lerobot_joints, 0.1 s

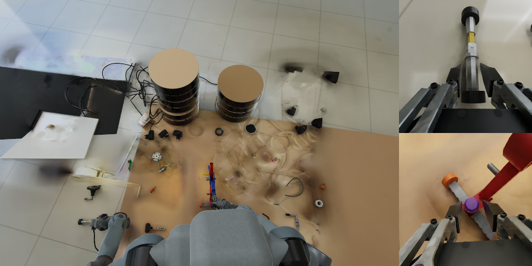R joints -79 56 -13 99 4 -29 -9, 221 -31 51, 31 47 -83, 82 -57 -2, 35. L joints 87 -45 -15 -68 -109 -30 -39, 157 688 17, 10 69 -72, 99 -3 10, 28. Camera 66 52 1517, 40 -2 -92, -5 -100 0
{"right_j1.pos": -79.0, "right_j2.pos": 56.1, "right_j3.pos": -13.4, "right_j4.pos": 99.4, "right_j5.pos": 4.3, "right_j6.pos": -28.6, "right_j7.pos": -9.2, "right_grip.pos": 34, "left_j1.pos": 87.1, "left_j2.pos": -45.1, "left_j3.pos": -15.2, "left_j4.pos": -68.5, "left_j5.pos": -109.0, "left_j6.pos": -30.1, "left_j7.pos": -39.4, "left_grip.pos": 28}

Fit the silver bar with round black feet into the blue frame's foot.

{"right_j1.pos": -79.0, "right_j2.pos": 56.1, "right_j3.pos": -13.4, "right_j4.pos": 99.4, "right_j5.pos": 4.3, "right_j6.pos": -28.6, "right_j7.pos": -9.2, "right_grip.pos": 35, "left_j1.pos": 87.3, "left_j2.pos": -45.6, "left_j3.pos": -16.1, "left_j4.pos": -68.4, "left_j5.pos": -108.0, "left_j6.pos": -29.6, "left_j7.pos": -39.5, "left_grip.pos": 24}
